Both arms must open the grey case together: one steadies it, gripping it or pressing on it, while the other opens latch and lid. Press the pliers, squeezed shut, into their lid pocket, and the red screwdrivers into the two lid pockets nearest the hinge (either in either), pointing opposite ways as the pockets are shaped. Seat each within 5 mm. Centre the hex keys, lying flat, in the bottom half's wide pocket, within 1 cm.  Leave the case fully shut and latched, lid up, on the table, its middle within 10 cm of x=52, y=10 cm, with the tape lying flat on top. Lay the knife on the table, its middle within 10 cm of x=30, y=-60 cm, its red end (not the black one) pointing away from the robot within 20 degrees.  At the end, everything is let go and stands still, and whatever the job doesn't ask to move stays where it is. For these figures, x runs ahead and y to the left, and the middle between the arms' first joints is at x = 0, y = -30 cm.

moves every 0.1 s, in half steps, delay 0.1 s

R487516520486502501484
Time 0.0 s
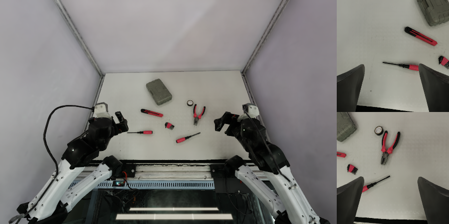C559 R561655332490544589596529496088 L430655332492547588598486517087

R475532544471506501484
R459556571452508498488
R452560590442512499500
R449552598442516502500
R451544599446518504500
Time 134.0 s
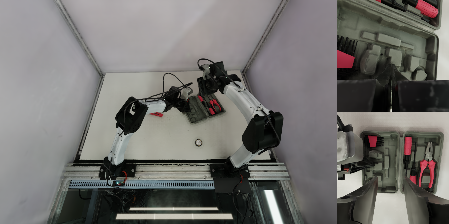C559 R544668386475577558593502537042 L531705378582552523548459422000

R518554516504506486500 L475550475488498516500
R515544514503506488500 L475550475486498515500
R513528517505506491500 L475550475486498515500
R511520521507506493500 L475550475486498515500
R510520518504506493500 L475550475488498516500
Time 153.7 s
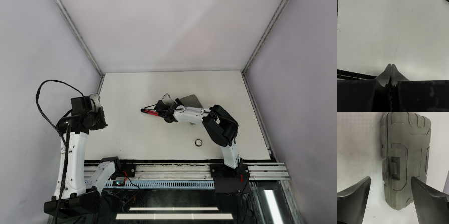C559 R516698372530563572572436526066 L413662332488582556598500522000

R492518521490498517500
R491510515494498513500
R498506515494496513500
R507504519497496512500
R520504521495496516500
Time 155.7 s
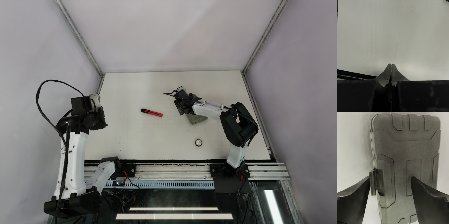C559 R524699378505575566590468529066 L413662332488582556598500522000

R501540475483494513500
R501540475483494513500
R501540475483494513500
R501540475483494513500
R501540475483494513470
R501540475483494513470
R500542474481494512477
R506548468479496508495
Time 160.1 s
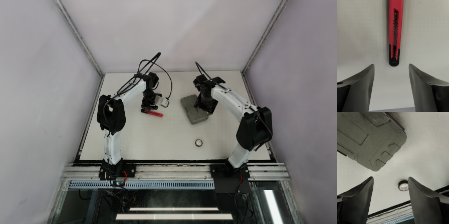C559 R544681359517596522588495452057 L463694377515599498475502403055

R499490494500502507500 L509506477493506496500
R500500496 L508504479495506497500
R501506498 L508498486
R501506498 L507492493
R503506499 L507490497
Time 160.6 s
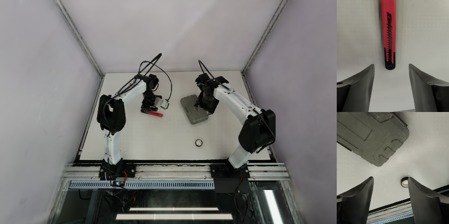C559 R544679359512597523588500452057 L464696374515599495473499404055

R503506499 L504490498
R503506499 L501490498
R503504499 L500492500
R503504499
R503504499
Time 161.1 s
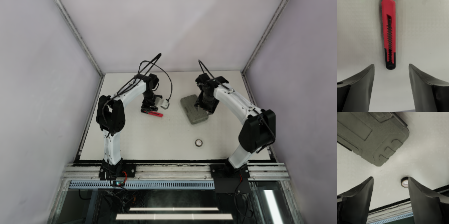C559 R544679359512597522587500452057 L464695374516599496472500404055

R503504499
R503504499
R501504498
R501504498
R501504498
R501504498
R501504498
R503504499
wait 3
L504516505
L508528510501498498500
L512548512
L515568514503500499500
L511582509
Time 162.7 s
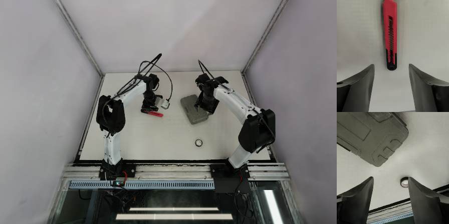C559 R544679358513597522587499451057 L465696374517599496472501404055

L509584505
L504570505499498502500
L501556506
L502540508
L500532504
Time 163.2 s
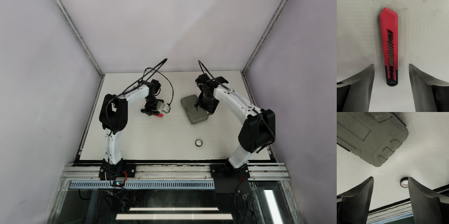C559 R544679358513597522587499451057 L466706374516599495471500404055

L500524504
L499524502
L498524499
L498524499
L497520498
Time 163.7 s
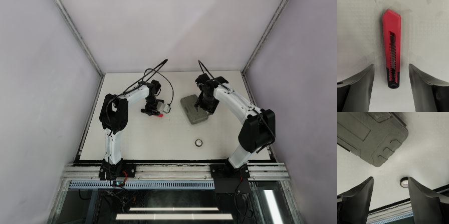C559 R544679358513597522587499451057 L466708375517599496471501404055

L498512499
hold
hold
hold
hold
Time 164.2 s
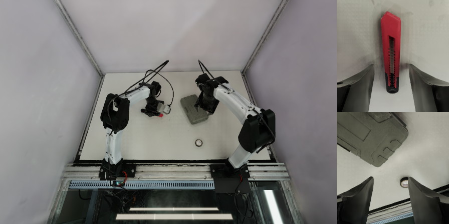C559 R544679358513597522587499451057 L466710374516599495472500404055

hold
L497498501500500500460
L497498501500500500460
L498498499498500499460
L500498500500500500478
L500498500500500500478
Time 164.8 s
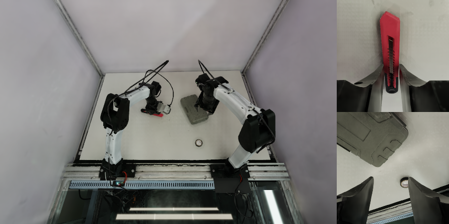C559 R544679359513597522587499451057 L466710374516599495472500404023

L499498502500500500478
L497498498497498501490
L496500495
L505472491496482502490
L515444488496466502490
L538436481497434501490
L563432482504410498490
L577440474506394499490
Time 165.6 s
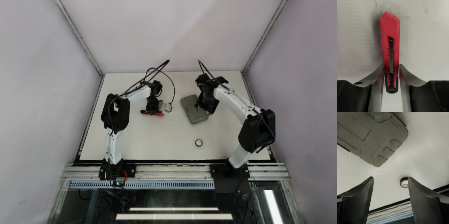C559 R544679359513597522587499451057 L468707372515599494488496401023

L580440474508386498490
L582432482513382498490
L582430489517380496490
L585436496518384494490
L586448497519388493490
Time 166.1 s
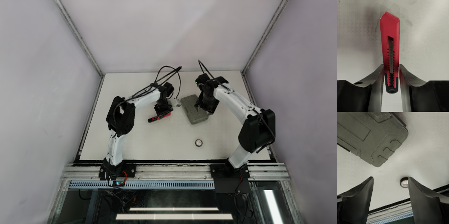C559 R544679359513597522587499451057 L482703364510599502547496412023

L565482505517422492490
L542518512515452491490
L520540517511476493490
L508552517508486495490
L506542518507492497490
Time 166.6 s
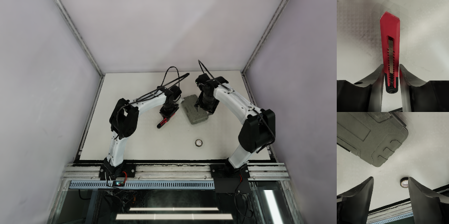C559 R544679359513597522587499451057 L490705360509599509575499434023

L506534518507494497490
L504524517506496499490
L502514515506496499490
L504508517506496499490
L502504515506498499490
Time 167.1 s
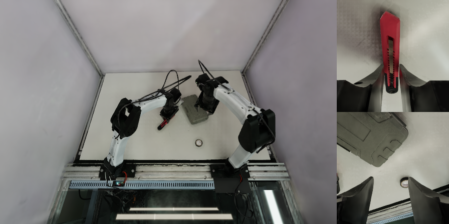C559 R544679359513597522587499451057 L491709360510599509576499435023

L502504515506498499490
L501504514506498499490
L502504513
L499504509
L497504505
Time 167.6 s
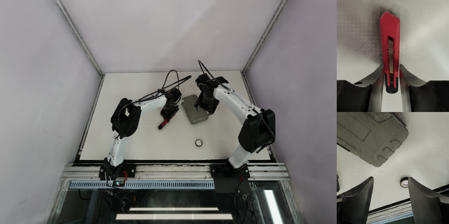C559 R544679359513597522587499451057 L491709362510599512576500436023

L496502502
hold
hold
hold
hold
hold
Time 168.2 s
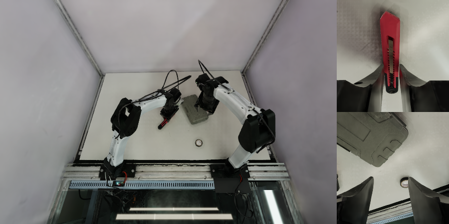C559 R544679359513597522587499451057 L491710362510599512577500436023

hold
L498500496497500501533
L495500492496500502533
L492462490495500504531
R498500499500504500500 L490424489495498504500
R462506500497508501500 L472376488504490500500
R428510503496514502500 L456336492515480495500
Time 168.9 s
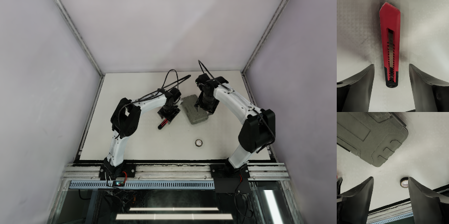C559 R544679359513597522587499451057 L490707361508599509577500436055

R375516508493518503500 L413340477525466490500
R337512510494520506500 L377354464532454489500
R322508510494522506500 L344390441531446491500
R325510505492524505500 L334416438532444494500
R343508500492524505500 L338428443533444492500
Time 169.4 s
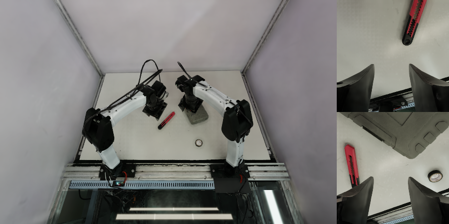C559 R519685362513598517584498446057 L469684353507597523590504456055

R360506494491522504500 L340430444535444493500
R380514489491518504500 L341428445535446493500
R393520491492516505500 L341432442532448494500
R432530484492510505500 L340436436529448495500
R463532480493506503500 L339440434526450495500
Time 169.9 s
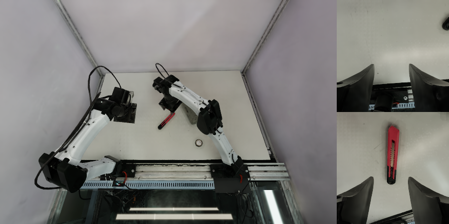C559 R493691367512598516579501438057 L436671342500589545600503495055

R490516475493504500500 L369452443523460498500
R491502480 L399462454517472499500
R488488485 L456484473507494500500
R488488485 L488494488501506498500
R488486485 L510498499499514497500
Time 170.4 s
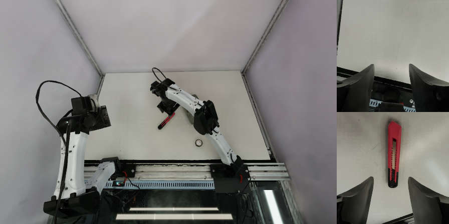C559 R492696365514598513578497437057 L411662332483582555596501528055

R488484485 L512498503501514498500
R488484485 L512496503501512498500
R488482488 L510496504503510499500
R492484490 L508496502503508499500
R494484491 L505496503503506499500
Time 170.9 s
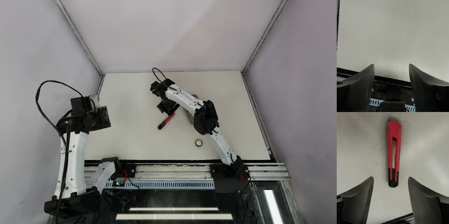C559 R491696364513598512577497436057 L412663332487583555597500524055

R496484495 L505496503
R499486497 L502498504
R503490499 L501498503
R503496499
hold
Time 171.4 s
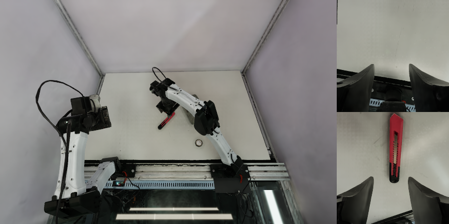C559 R490694364511599513577500436057 L412663332488583555598500522055

R503504499
R503504499
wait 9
R499516502502502501500
R497530505502504504500
R501546503502506504500
R496548507506506506500
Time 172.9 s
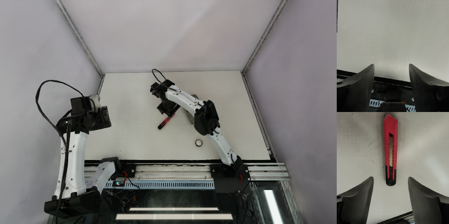C559 R492698362514598510577495436057 L412662332488582555598500522055

R489540510508504510500
R484536514510504511500
R483528516510502511500
R485522512509502508500
R485508512507502507500
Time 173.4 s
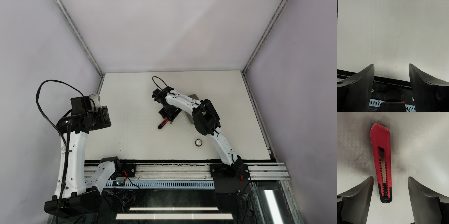C559 R493709361516598509576494435057 L412662332488582555598500522055

R487496513507502507500
R488496512506502506500
R491496511506502506500
R492496509506502506500
R492496509504502505500
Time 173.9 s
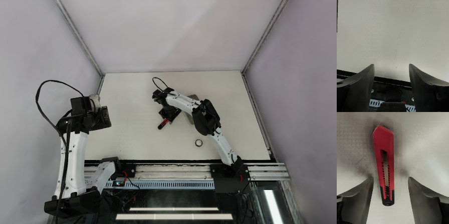C559 R493709361514598510576495435057 L412662332488582555598500522055

R493494507
R494494506
R495494504
R496494502
R499494502
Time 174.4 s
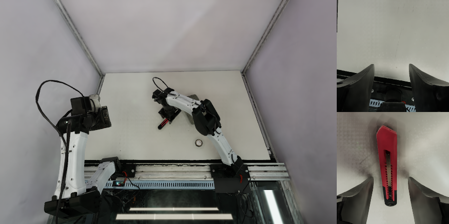C559 R492710362513598511575497434057 L412662332488582555598500522055

R497494501
R497494501
R497494501
R499494502
R499494502
R497496501
R498496499
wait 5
R500500500500500500460
R500500500500500500460
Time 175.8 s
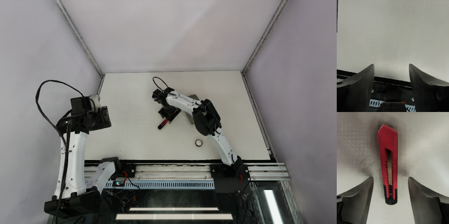C559 R492709362513599512575498434046 L412662332488582555598500522055

R500500500500500500460
R500500500500498500477
R500500500500498500478
R500500500500500500478
R504500498
R506500494498500496490
R511468490496498495490
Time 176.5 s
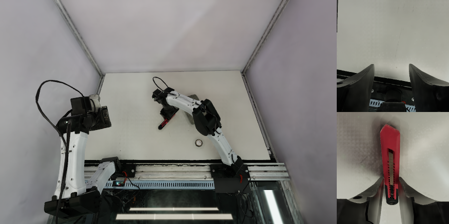C559 R492709362512599512575498434024 L412662332488582555598500522055

R516436486494498494490
R512398491496496495490
R512374491497494498490
R551386494496480500490
R593416489492468498490
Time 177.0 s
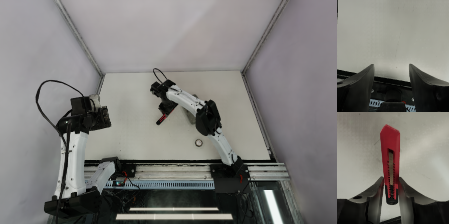C559 R490692364509598515576503435024 L412662332488582555598500522055

R645468481488458493490
R671498493489456495490
R683520497492450498490
R677528503494442501490
R676532505499438502490
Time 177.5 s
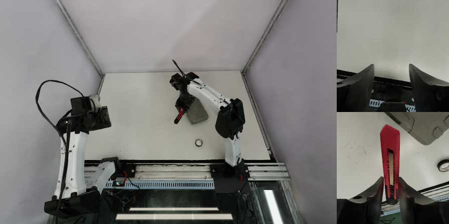C559 R521682360507599511588499452024 L412662332488582555598500522055

R676532505501434503490
R678530504503434502490
R679530502506432501490
R680530505508434498490
R681532508512434496490
